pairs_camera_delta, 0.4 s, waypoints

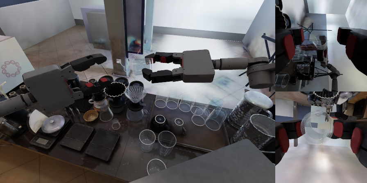R 35 -118 634, -96 -1 28, -20 73 -65, 54. L -157 -100 619, 78 -42 46, 1 -73 -68, 106. Base. Head -18 42. Camera 702, 0 -74 -67

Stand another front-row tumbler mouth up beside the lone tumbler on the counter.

R: position x=-87 y=-3 z=+13 rotation rx=-3.0 ry=-4.3 rz=+11.2 grip=-11 | L: position x=+0 y=+0 z=+0 rotation rx=+0.0 ry=+0.1 rz=-0.1 grip=-1 | base forward=+0 left=+0 turn_left=+0.3 | head pan=+0.1 tilt=-0.1
